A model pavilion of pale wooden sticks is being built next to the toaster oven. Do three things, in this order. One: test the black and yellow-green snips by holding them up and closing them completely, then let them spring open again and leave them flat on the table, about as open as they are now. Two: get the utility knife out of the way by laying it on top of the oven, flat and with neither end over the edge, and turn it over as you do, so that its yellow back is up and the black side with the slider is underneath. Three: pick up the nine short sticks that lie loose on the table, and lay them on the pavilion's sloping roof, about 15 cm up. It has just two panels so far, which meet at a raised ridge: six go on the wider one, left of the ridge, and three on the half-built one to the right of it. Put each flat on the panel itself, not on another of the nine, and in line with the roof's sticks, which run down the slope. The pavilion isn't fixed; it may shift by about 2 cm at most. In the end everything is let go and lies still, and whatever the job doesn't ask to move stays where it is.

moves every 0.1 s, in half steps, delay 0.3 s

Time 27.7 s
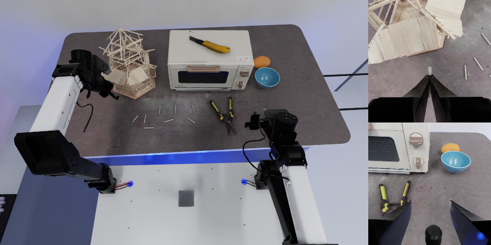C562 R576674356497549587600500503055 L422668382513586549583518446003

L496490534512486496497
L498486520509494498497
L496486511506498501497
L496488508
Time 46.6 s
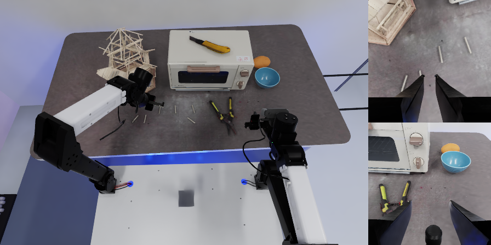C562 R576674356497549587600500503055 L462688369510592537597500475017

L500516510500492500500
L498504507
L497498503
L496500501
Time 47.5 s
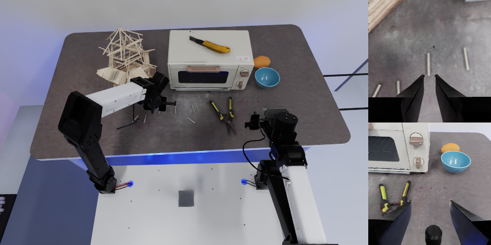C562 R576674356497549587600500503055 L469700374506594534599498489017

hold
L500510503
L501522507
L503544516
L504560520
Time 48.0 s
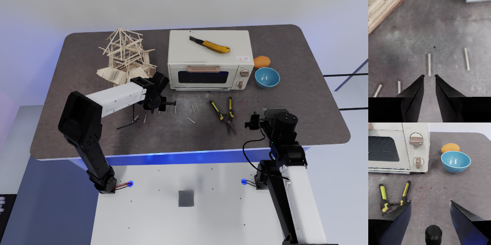C562 R576674356497549587600500503055 L469700374505594534599498489017

L502554519
L501542514
L503524507
L501516502
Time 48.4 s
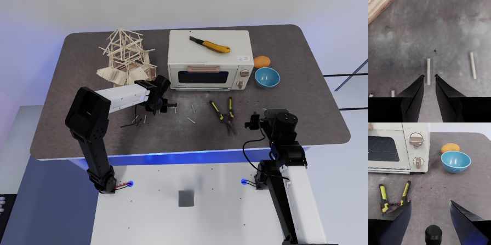C562 R576674356497549587600500503055 L470708377505594533600498490017

L502508499500500500483
L500506497498500501483
L499506496497500500494
L499504496
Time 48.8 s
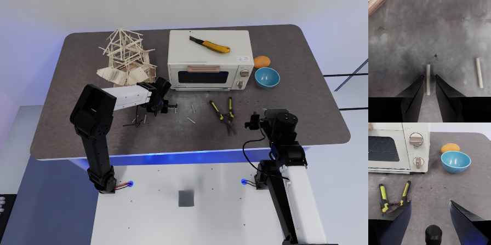C562 R576674356497549587600500503055 L470711379505594534600498491011

L500490490
L500478487
L492440468
L488408453
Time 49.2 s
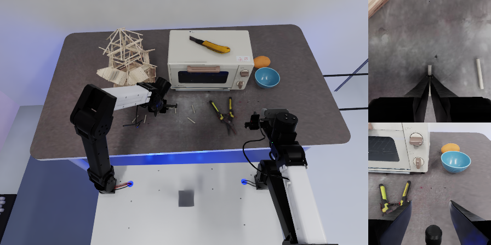C562 R576674356497549587600500503055 L470711379505594535600499491003

L461382439
L433376430500502500497
L399378445503508500497
L380384463508514501497
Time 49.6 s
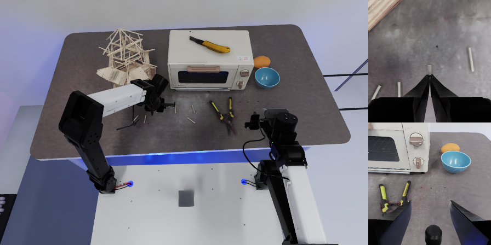C562 R576674356497549587600500503055 L468699373505594535600498490003

L369400503516520500497
L370406536523528500497
L387434584527534501497
L407456614530538502497
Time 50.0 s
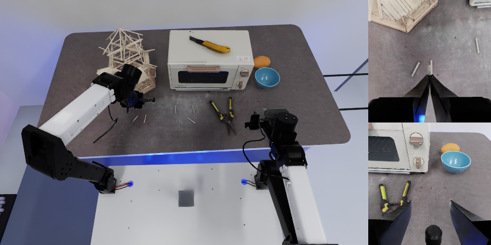C562 R576674356497549587600500503055 L448676365507592539599497488003

L456488626528534500497
L491502623528530500497
L515506588523522500497
L517502559520514499497
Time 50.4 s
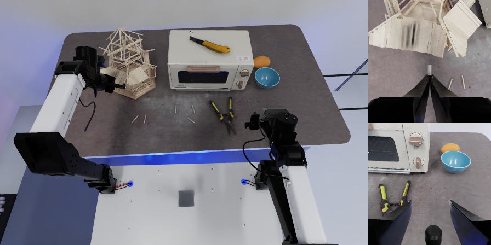C562 R576674356497549587600500503055 L426667382513586550597500474003

L513492528513508500497
L511492514507506499497
L508494504
L505494503
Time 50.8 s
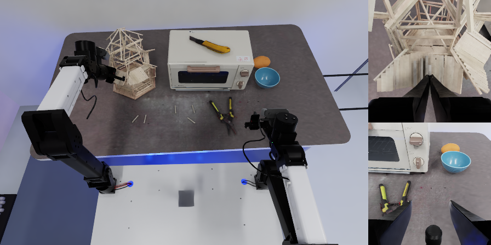C562 R576674356497549587600500503055 L426670396518580557594504465003

L505494503
L505494503
L504494502
L504496502
L503496500
hold
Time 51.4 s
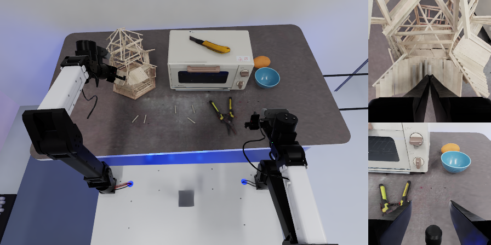C562 R576674356497549587600500503055 L426670397519579558593505463003

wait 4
L501504502
L503510503
L502520506
L502530506
L502530506
L501524504
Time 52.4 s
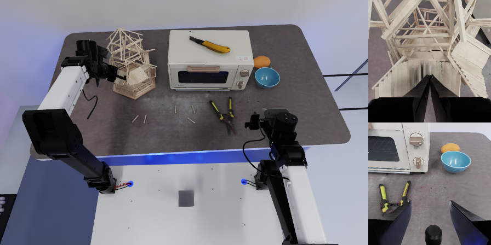C562 R576674356497549587600500503055 L427669398520578559593505463003

L497514505
L494510502
L496508501497498500514
L496508501499498498505
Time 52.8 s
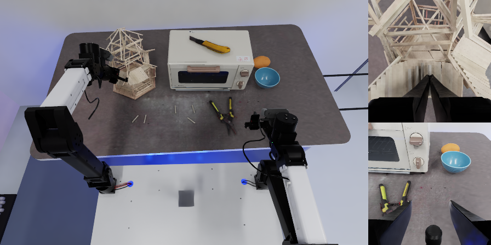C562 R576674356497549587600500503055 L428673399520578559592505462003

L495496494
L494484487
L498478450494502499500
L504478422491504502500
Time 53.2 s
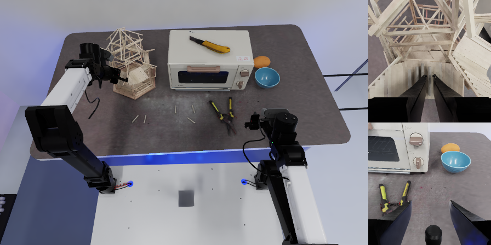C562 R576674356497549587600500503055 L428673399520578559592505462009

L525522395486510501512
L544570382481514502512
L552604383477516503507
L549608396478516505500
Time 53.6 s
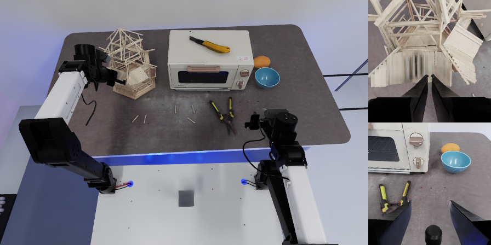C562 R576674356497549587600500503055 L428669390521579558592505460008

L533604427483514504500
L521598450485512504500
L510572477491508502500
L504548492496506501500
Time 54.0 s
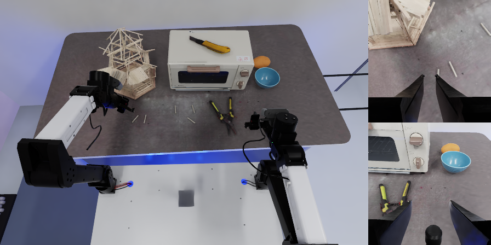C562 R576674356497549587600500503055 L438687368526586543586499450017

L500522500
L499510498
L499504498
L499504496
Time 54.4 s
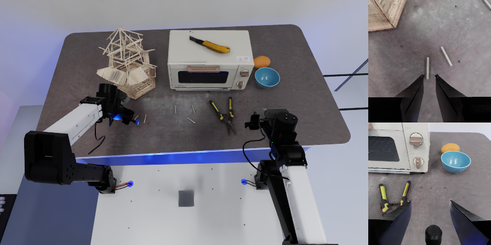C562 R576674356497549587600500503055 L440699364527589537584497445017

L499506496
L499504496
hold
hold
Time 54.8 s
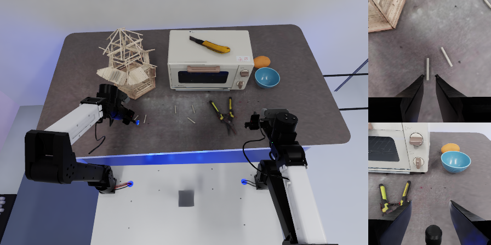C562 R576674356497549587600500503055 L440699364527589537583497445017

hold
L500512503
L499522506498502501500
L503540516
L506552523503504500500
L508548522
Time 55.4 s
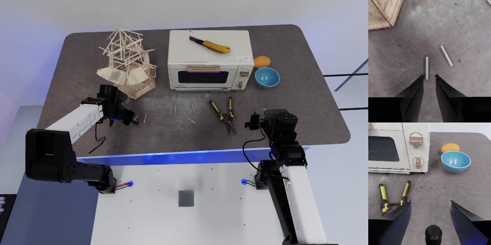C562 R576674356497549587600500503055 L440701364527589536583497445017

L509536521
L507518515
L502510509
L500506503500498500482
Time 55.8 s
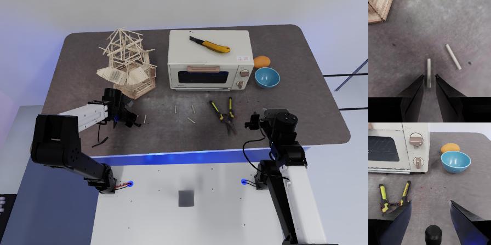C562 R576674356497549587600500503055 L440710366527590535583497444017

L500504500500498500482
L499504496497498500493
L499502496
L499488496
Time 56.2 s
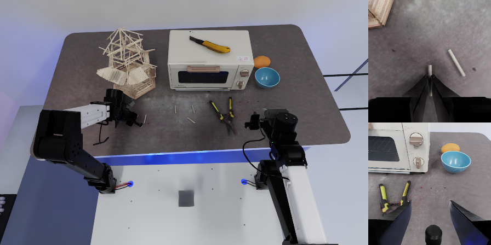C562 R576674356497549587600500503055 L441712368528589537582498443005

L499474493
L496430495507494499497
L494394499516490497497
L485358504522484495497
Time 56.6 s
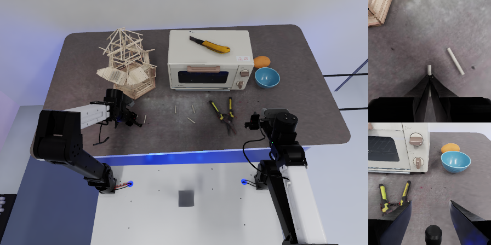C562 R576674356497549587600500503055 L441711367528589535582497443003

L478342505523480494497
L467334519528478493497
L457336532529478492497
L445380575524482491497
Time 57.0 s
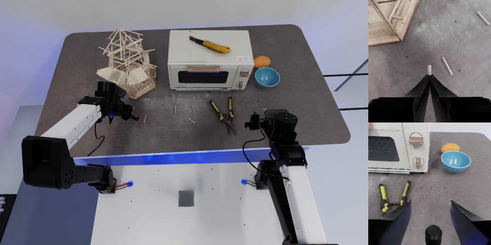C562 R576674356497549587600500503055 L440690367528584547585501447003

L443420611519486492497
L462490618512492496497
L484528608512498498497
L502532576507500499497
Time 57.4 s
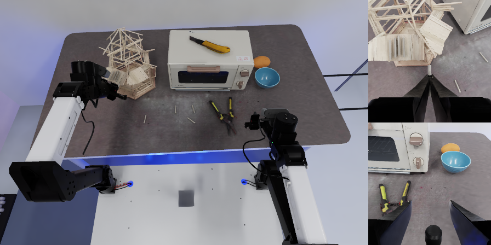C562 R576674356497549587600500503055 L432664378525573564591504459003

L506516552507500499497
L506496529508500501497
L501492517506498501497
L498488510
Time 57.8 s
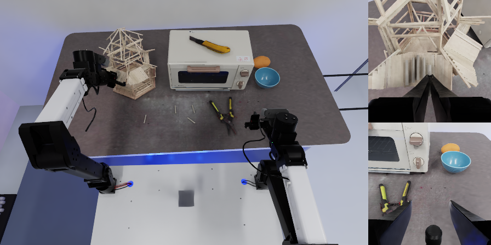C562 R576674356497549587600500503055 L428670394525572565592503461003

L496490508
L498492507
L497494505
L497494505
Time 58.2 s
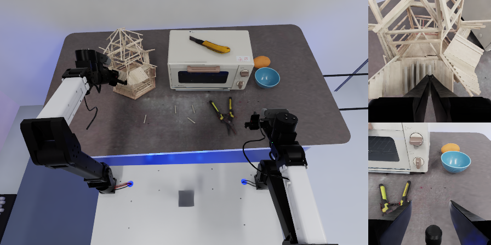C562 R576674356497549587600500503055 L429670396525570566592504461003

L498494504
L500496503
hold
hold
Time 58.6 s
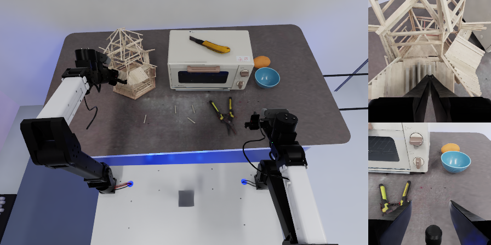C562 R576674356497549587600500503055 L429669396525570567592504462003

hold
L501504502
L503510503
L507520505
L507532505
L504530505
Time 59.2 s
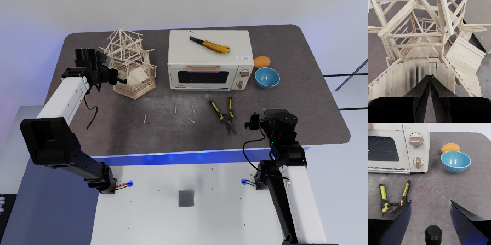C562 R576674356497549587600500503055 L429669397524569568592505462003

L500522503
L498512501
L497508500
L496508498499500498514
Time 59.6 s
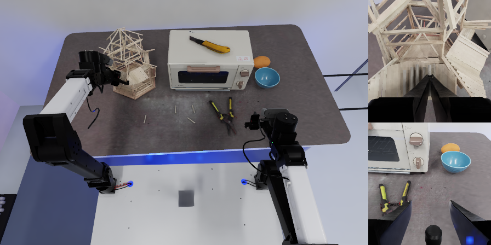C562 R576674356497549587600500503055 L430673398524569568592505462003

L497508497499500498505
L498496488
L495484478
L499476439492498499500
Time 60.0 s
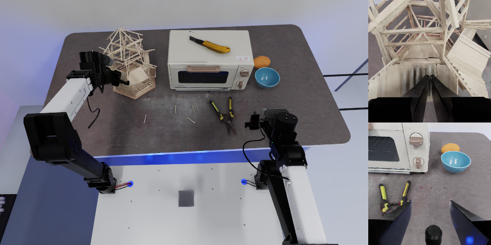C562 R576674356497549587600500503055 L430673399524569568592505462008

L507476404484494500500
L537518374472488500512
L566564359460482502512
L586602371453476502507
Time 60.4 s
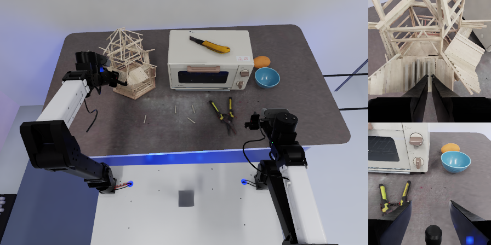C562 R576674356497549587600500503055 L429669393523570568593504463006

L587614391453470505500
L568618432458468506500
L548614464464470506500
L520582489477476506500
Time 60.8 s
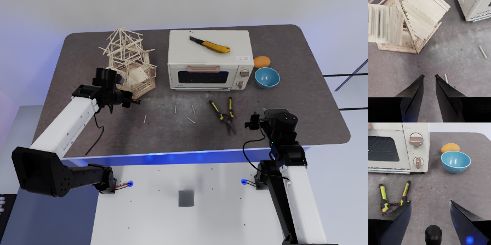C562 R576674356497549587600500503055 L444679369517584552596498471017

L507554499487484503500
L496524501494492502500
L494510499
L495504497
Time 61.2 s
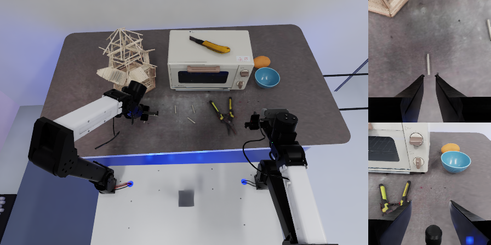C562 R576674356497549587600500503055 L453697362508593535599497485017

L495504497
L495504497
L495502497
L495502497
L496502495
L497502497
L497502497
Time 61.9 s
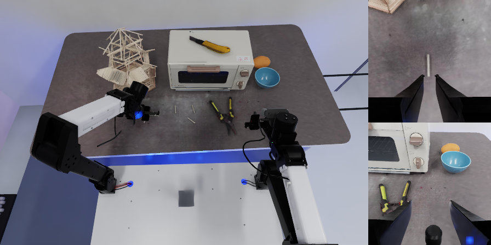C562 R576674356497549587600500503055 L453699363507594534599497487017

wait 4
L501510504
L502522509500498500500
L502542519
L505556525503496500500
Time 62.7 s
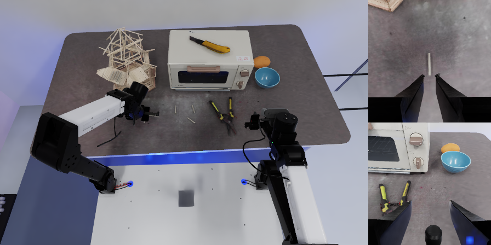C562 R576674356497549587600500503055 L453700362506594533599498488017

L503550523
L504538520
L503522513
L502514506
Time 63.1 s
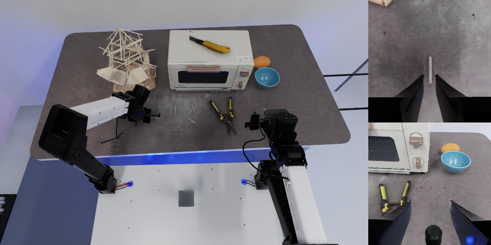C562 R576674356497549587600500503055 L453708364505594532599499489017

L503506503502500499482
L501504502500500500482
L502504499499500498493
L503504497
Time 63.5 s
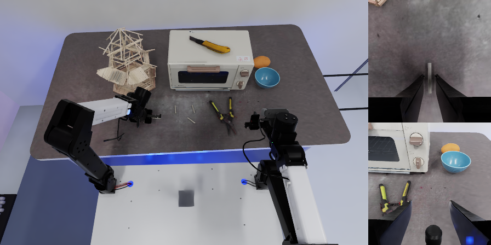C562 R576674356497549587600500503055 L453712366505594534599499490012

L502488496
L501474494
L496430485505508496497
L492394484513512494497
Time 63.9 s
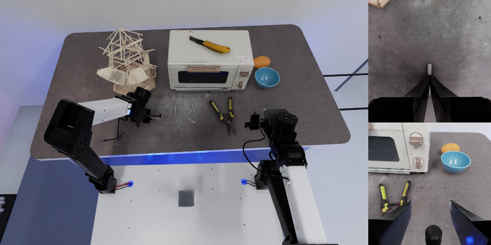C562 R576674356497549587600500503055 L453711366505594535599499490003

L476356483522522492497
L462342482526528494497
L439338508531532493497
L426348529532534495497
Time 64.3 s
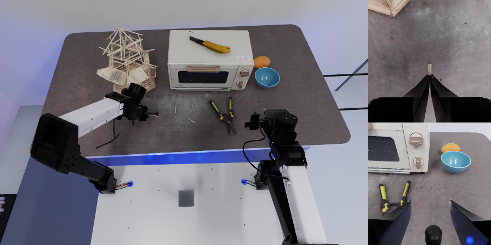C562 R576674356497549587600500503055 L451698364509592539599496486003

L422392579529530497497
L428428615524528498497
L458484626514520499497
L486510619513514500497
